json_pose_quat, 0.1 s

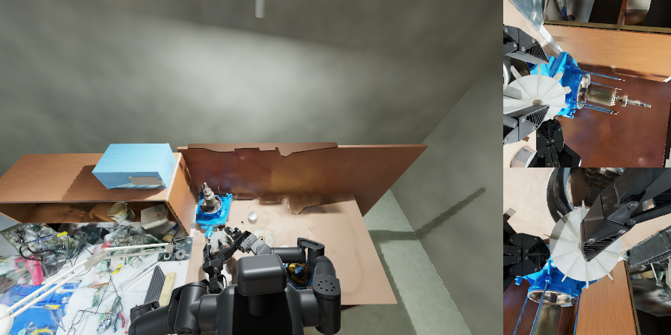R 438 171 138, 56 54 -63, 45 44 78, 0. L 351 241 144, 97 21 -14, 23 -95 21, 69. Camera -69 24 1301, 65 -1 -76, -2 -100 0
{"right": {"position": [0.438, 0.171, 0.138], "rotation": [0.170, 0.351, 0.832, 0.395], "gripper": 0.000}, "left": {"position": [0.351, 0.241, 0.144], "rotation": [0.000, 0.740, 0.159, 0.654], "gripper": 0.069}}

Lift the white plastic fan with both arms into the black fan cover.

{"right": {"position": [0.426, 0.187, 0.136], "rotation": [0.161, 0.338, 0.836, 0.402]}, "left": {"position": [0.350, 0.243, 0.146], "rotation": [-0.004, 0.734, 0.158, 0.660], "gripper": 0.066}}
